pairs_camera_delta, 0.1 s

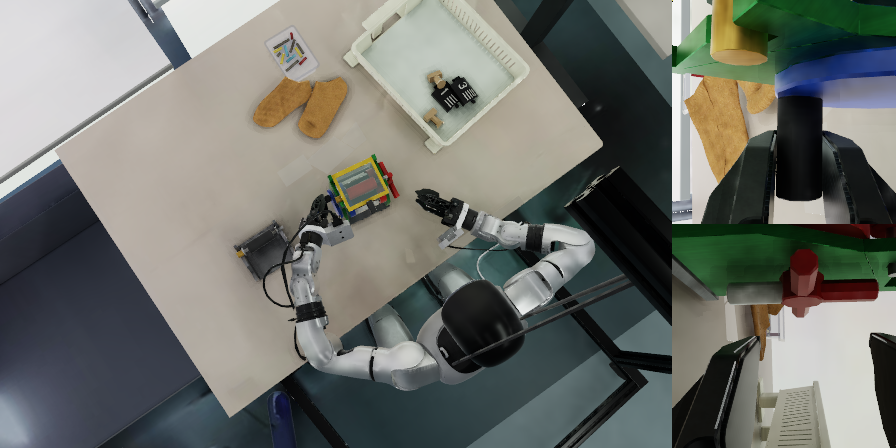R 200 -55 1404, -92 -39 8, -2 -16 -99, 39. L -31 -52 1384, 21 -80 57, 24 60 76, 16. Camera 1474, 0 -13 -99

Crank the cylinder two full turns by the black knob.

R: position x=+0 y=+0 z=+0 grip=+1 | L: position x=-5 y=-4 z=+17 rotation rx=-0.7 ry=-0.1 rz=+0.0 grip=-5
